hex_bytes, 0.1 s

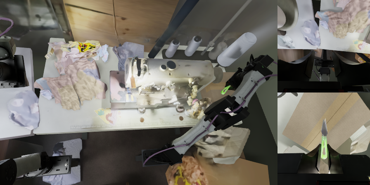R 636 695 381, 33 90 29, 71 -3 -70, 17. L -334 559 249, -10 88 46, 99 2 16, 52. Camera 852, 16 90 40, 98 -17 0

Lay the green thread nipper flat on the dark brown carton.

80080080080B7FF805FFF800800800800800800678
